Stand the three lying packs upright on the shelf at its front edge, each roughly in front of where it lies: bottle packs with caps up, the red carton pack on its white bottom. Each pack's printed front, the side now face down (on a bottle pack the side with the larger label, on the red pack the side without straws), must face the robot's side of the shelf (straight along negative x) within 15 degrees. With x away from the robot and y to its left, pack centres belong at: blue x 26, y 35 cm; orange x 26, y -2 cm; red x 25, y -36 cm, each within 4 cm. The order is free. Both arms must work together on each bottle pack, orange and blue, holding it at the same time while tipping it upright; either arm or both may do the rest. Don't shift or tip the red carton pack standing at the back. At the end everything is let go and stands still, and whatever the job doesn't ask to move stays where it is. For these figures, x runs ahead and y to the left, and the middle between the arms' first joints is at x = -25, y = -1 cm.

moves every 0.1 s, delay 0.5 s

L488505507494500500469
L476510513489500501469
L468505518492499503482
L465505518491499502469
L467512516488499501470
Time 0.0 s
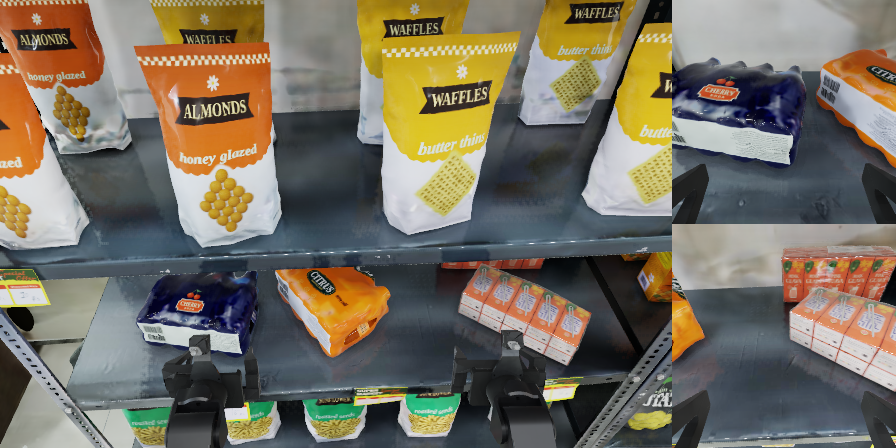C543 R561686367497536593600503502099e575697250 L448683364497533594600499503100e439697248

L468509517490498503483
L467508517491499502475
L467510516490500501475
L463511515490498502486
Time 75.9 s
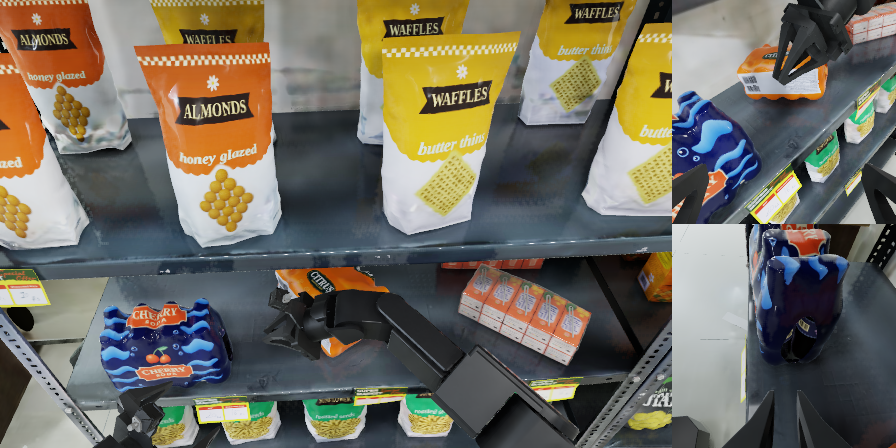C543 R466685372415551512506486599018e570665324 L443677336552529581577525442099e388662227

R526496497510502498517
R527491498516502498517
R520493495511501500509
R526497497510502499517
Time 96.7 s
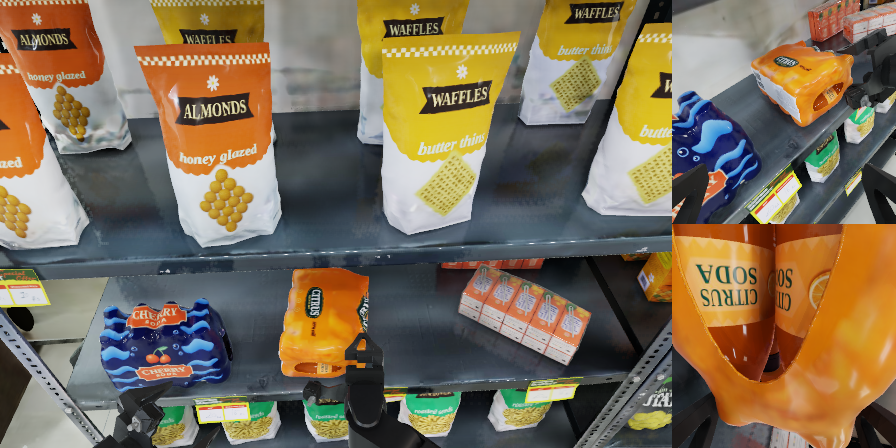C543 R508705377503524597499403524085e576689292 L443677336552529581577525442099e388662227

R494502491500504501490
R494502491500504500490
R494501491500503500490
R495502491500503501490
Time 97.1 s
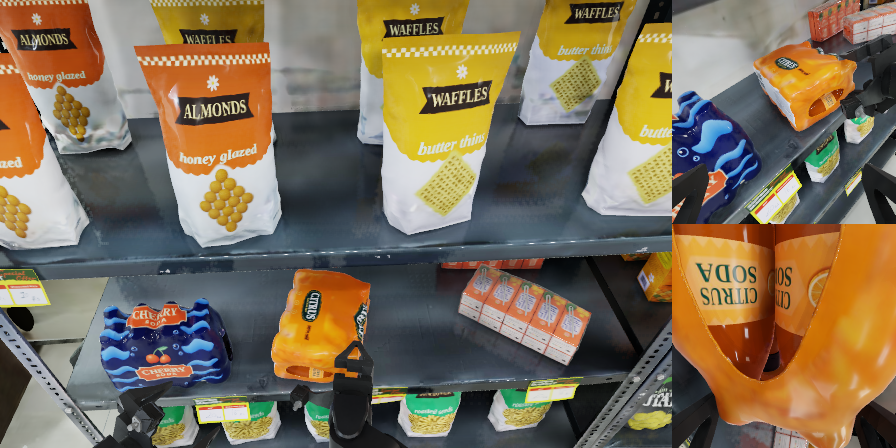C543 R505705373511524596502403524085e570691289 L443677336552529581577525442099e388662227

R497502492
R498502494
R499501495
R500502495
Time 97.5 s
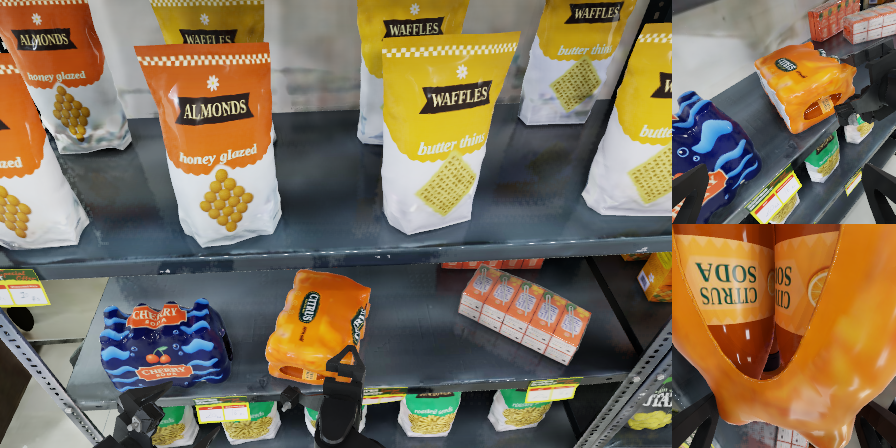C543 R503705371517524595504403524084e565692288 L443677336552529581577525442099e388662227

R500501495
R500501495
R499501495
R499501496
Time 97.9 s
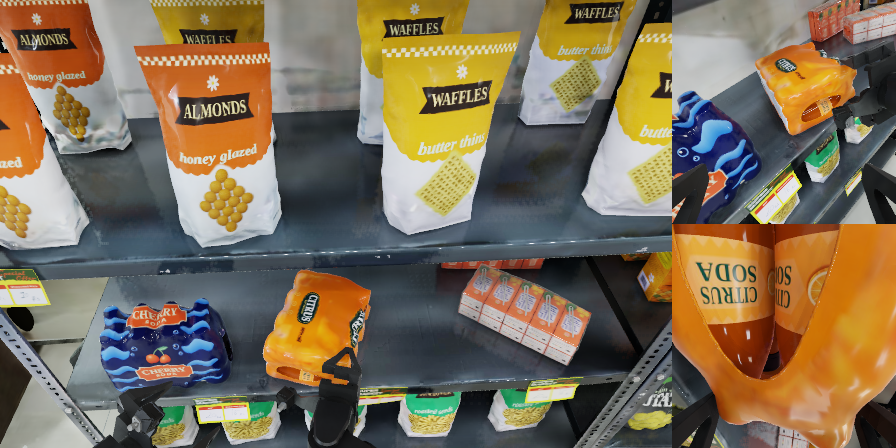C543 R502705370520524595504403524084e563693288 L443677336552529581577525442099e388662227

R500501497
R500501498
hold
hold
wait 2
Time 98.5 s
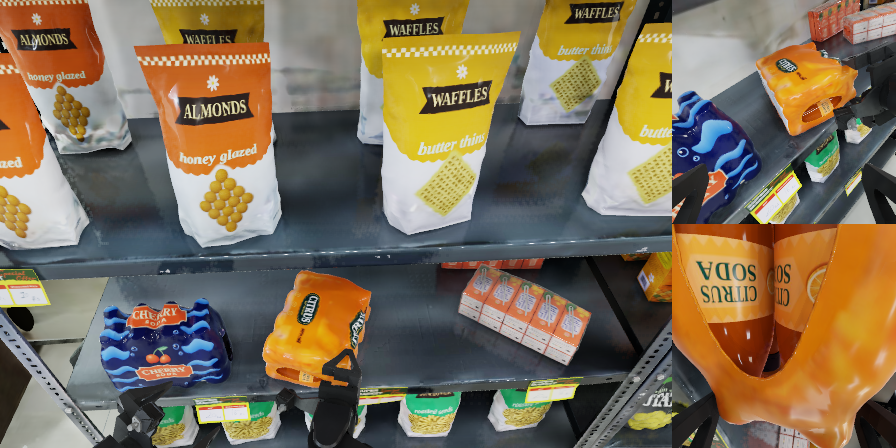C543 R502705369520524595505403523084e563693287 L443677336552529581577525442099e388662227

R501501500500501499518 L505505499505500507500
R501501500500501499518 L510510499510500513500
R500501501500500500515 L519510496510500511500
R502504501 L521511495510500512500
R499503487 L519508495509501510500
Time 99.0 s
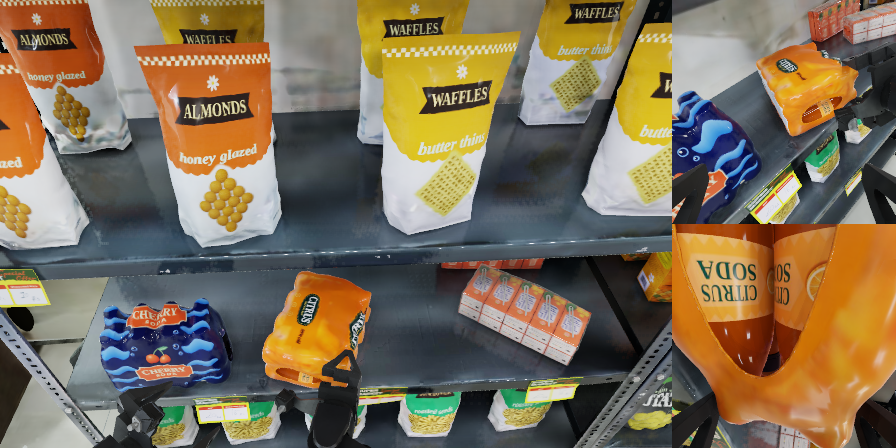C543 R501705369519524595505403523084e563693287 L443677336552529581577525442099e389663227

R495502472 L516507495507501508500
R490501464 L513506496507501508500
R503499468500493500500 L515508496508501509500
R518494474503489501500 L517510496509500511500
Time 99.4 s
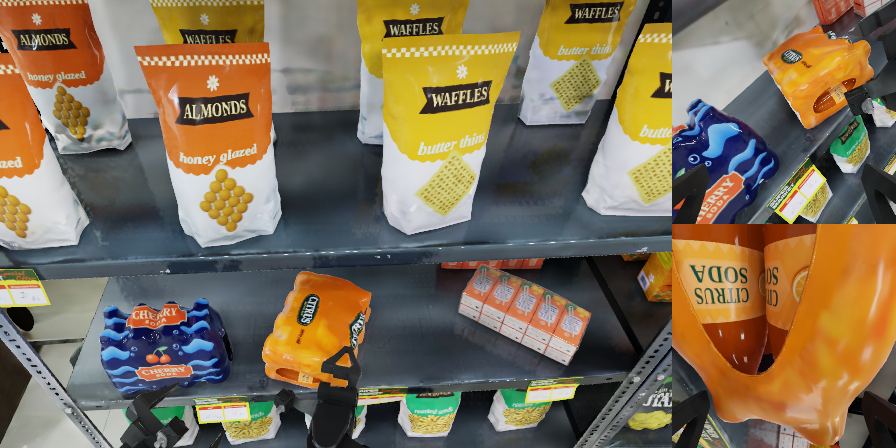C543 R501704368519523595506403523100e563693286 L445681337544528585570548448099e392667226

R525495485503493499500 L514508496505500506500
R529499490502492499500 L514509496505501505500
R526494493503486502500 L512510498509500511500
R529496494503490500500 L513511496504500506500
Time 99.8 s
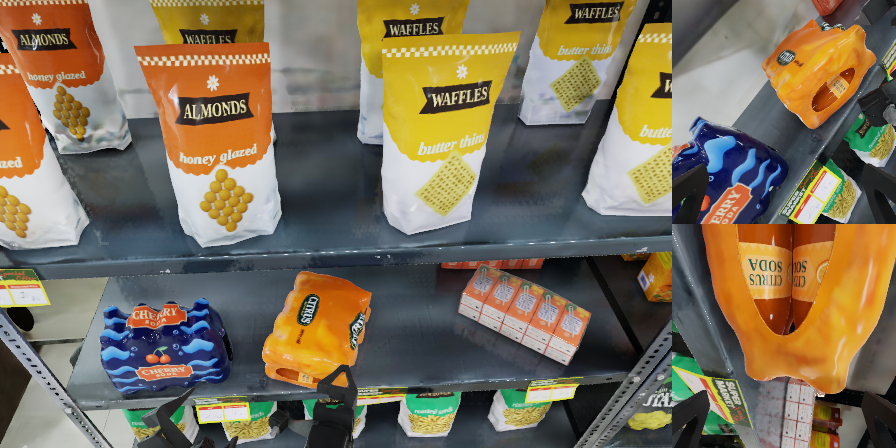C543 R499705358518524595505403524100e564695281 L450684337539524589560566455099e397671224

R534500495502491498500 L513515496503500507500
R528497493502487501500 L513514499508499512500
R529496494503492499500 L514514498504500506500
R534501494502492498500 L517515500503499507500
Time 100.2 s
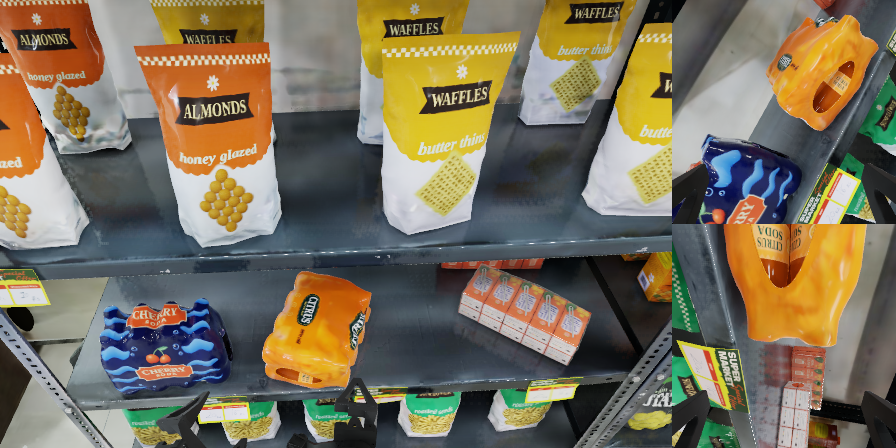C543 R506703352502520598503402520100e578694276 L454685336536518592549580465099e402675223

R529498493503486501500 L518513503506498513500
R531499496502491498500 L519513501503499506500
R533503497501494497500 L523511506502498506500
R525497496502490501500 L527512512501496510500
